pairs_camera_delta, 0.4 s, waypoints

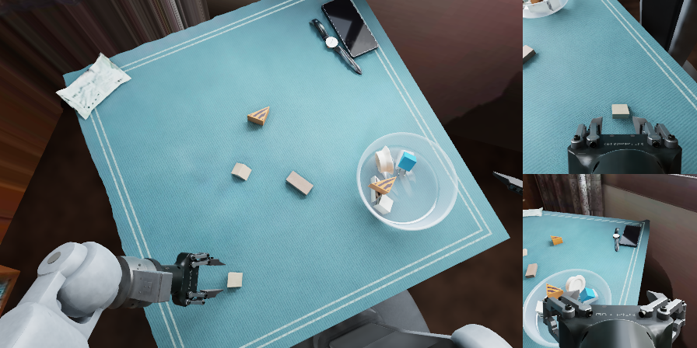R 453 -35 606, -54 -46 70, 77 -62 19, 102. L -83 213 691, 56 22 80, -7 97 -22, 49. Camera 764, 1 -23 -97

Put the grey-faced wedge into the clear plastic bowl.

L: position x=+18 y=+11 z=+23 rotation rx=-0.4 ry=+0.3 rz=+0.1 grip=+1
